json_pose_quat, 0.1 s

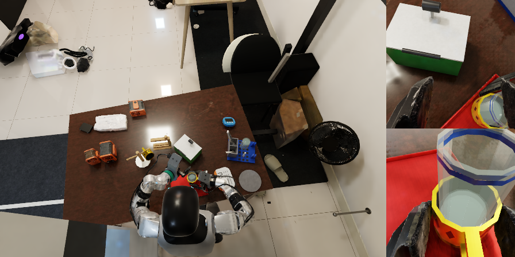R 234 -24 27, 25 92 -31, 96 -27 0, 54. L 280 22 133, 61 -55 -56, -64 -76 5, 67. Camera -32 -31 1135, 46 0 -89, -3 -100 -1
{"right": {"position": [0.234, -0.024, 0.027], "rotation": [0.356, -0.643, -0.490, -0.468], "gripper": 0.054}, "left": {"position": [0.280, 0.022, 0.133], "rotation": [0.182, 0.834, -0.291, 0.432], "gripper": 0.067}}

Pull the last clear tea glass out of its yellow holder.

{"right": {"position": [0.235, -0.024, 0.028], "rotation": [0.355, -0.644, -0.489, -0.469], "gripper": 0.043}, "left": {"position": [0.261, 0.018, 0.125], "rotation": [0.200, 0.811, -0.381, 0.397], "gripper": 0.066}}
